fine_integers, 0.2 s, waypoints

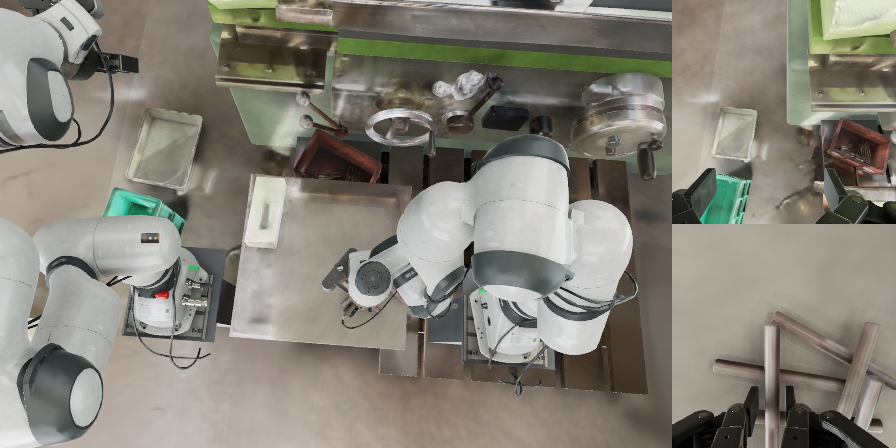R -14 -66 23, 0 0 -100, 82 -57 0, 27. L 352 480 463, 48 0 -88, 0 -100 0, 89. Camera -140 7 1242, 26 1 -97, 8 -100 1
-1370,-6573,2282,27853,14502,50,2669,35234,48006,46319,-30405,70,-7804,8886

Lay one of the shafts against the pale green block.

-1373,-6560,2198,27865,14486,45,2666,35235,48006,46320,-30405,69,-7805,8887
